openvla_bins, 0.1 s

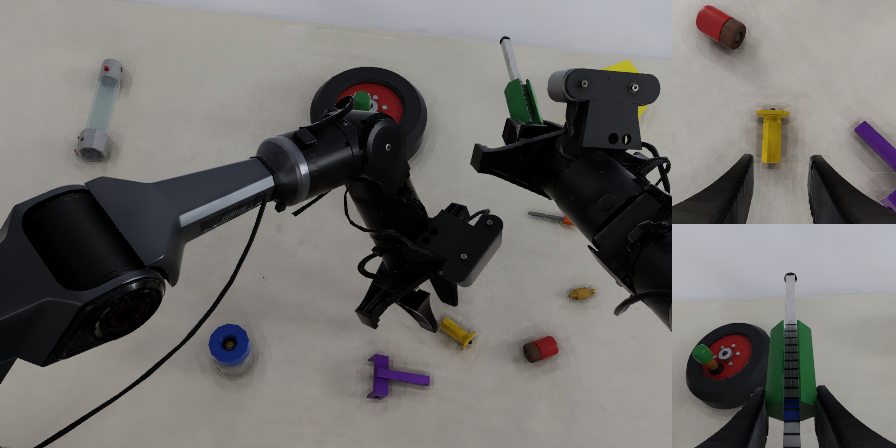R 189 -90 657, -18 -48 86, 97 3 22, 27. L 109 90 723, 39 72 58, -65 66 -38, 31. Camera 722, 0 -49 -87

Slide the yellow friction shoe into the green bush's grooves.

128 128 128 128 128 128 0 128 130 129 128 128 128 81
